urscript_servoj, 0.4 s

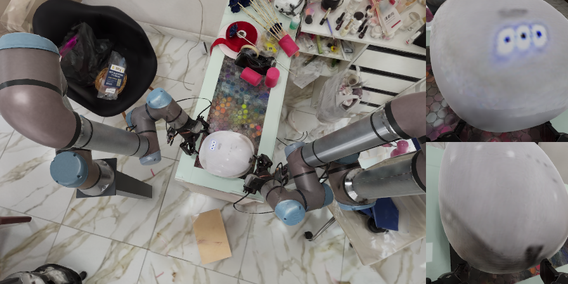R joints 190 -91 154 -163 -132 212, -10 -171 862, 63 23 -74, 73 -49 47, 88. L joints 10 -72 140 -184 -118 -144, 90 6 845, -38 -47 -79, -83 56 7, 88. Camera -182 -13 1858, 27 -2 -96, -8 -100 -1
servoj([3.3136, -1.5947, 2.6903, -2.8417, -2.2981, 3.7045]) # right
rq_move(0) # right
servoj([0.1691, -1.2651, 2.4354, -3.2181, -2.0529, -2.5105]) # left
rq_move(0) # left

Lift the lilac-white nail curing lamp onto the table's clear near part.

servoj([3.3083, -1.5702, 2.6966, -2.8840, -2.2979, 3.6965]) # right
servoj([0.1718, -1.2461, 2.4264, -3.2433, -2.0596, -2.5065]) # left
